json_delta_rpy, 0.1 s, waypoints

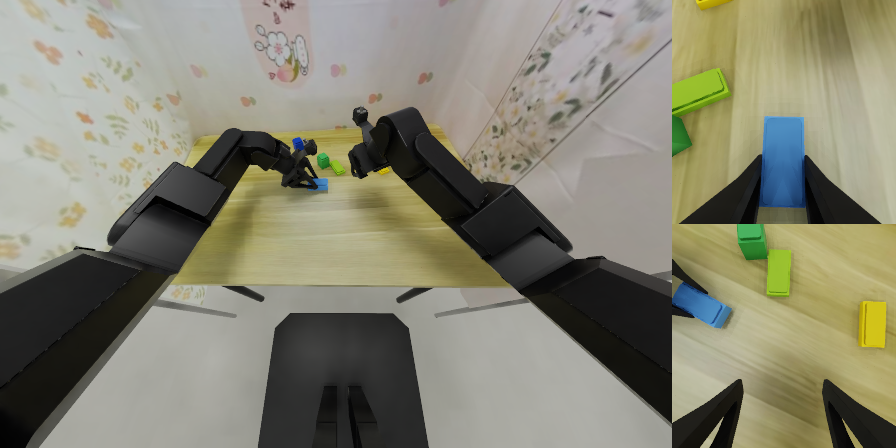R 602 -50 106, 38 22 -90, 50 -87 0, 60. L 621 92 31, 1 -69 -72, -100 -2 0, 30. Base. Camera 220 24 466, 50 0 -86, 0 -100 0

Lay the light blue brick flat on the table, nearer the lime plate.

{"right": {"position": {"x": -0.4, "y": 0.1, "z": -0.4}, "rotation": {"roll": 0.2, "pitch": 0.5, "yaw": -0.1}, "grip": 0.59}, "left": {"position": {"x": -1.5, "y": -4.7, "z": -3.3}, "rotation": {"roll": 1.1, "pitch": -0.3, "yaw": 0.5}, "grip": 0.24}, "base": {"forward": -0.2, "left": 0.0, "turn_left": 0.1}}
